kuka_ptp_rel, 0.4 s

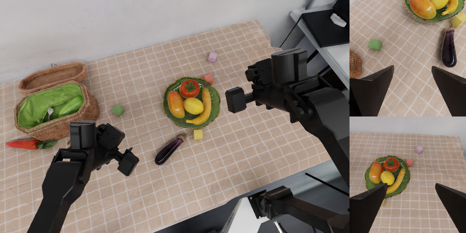R joints 0 77 80 -54 0 -1, 353 -299 254, 65 0 -76, 2 -100 1, 85. L joints -21 90 70 -38 15 30, 349 116 135, 37 -42 -83, -81 -58 -7, 65. Camera 146 2 756, 36 -13 -93, -33 -94 0

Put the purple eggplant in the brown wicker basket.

R: GRIP(85.7)
L: PTP_REL {A1 -15.04, A2 -4.57, A3 -11.63, A4 9.50, A5 -3.50, A6 -8.52}
L: GRIP(67.1)
